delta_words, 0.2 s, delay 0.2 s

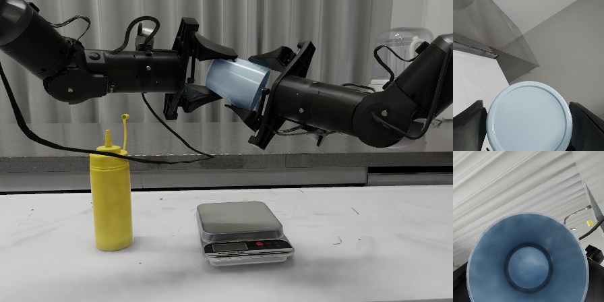R 29 15 548, -68 -17 71, -44 87 -22, 71. L -6 -2 560, 88 2 47, 27 -83 -49, 62. Camera 291, 0 21 98, 100 0 0

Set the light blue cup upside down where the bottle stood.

R up 1 away 1 tipaway 0 open 28 L right 1 near 2 cw 1 close 8
